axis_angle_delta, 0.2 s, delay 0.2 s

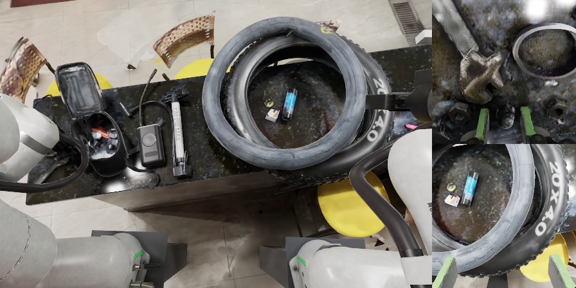R 350 -353 396, 46 -1 -89, 3 -100 2, 91. L 342 526 20, 1 -4 -100, 87 49 -1, 36. Camera 65 -4 923, 32 3 -95, 3 -100 -2

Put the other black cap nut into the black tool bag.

left position: 0.1 0.1 -0.2; rotation: 0.08 -0.74 0.67 0.5
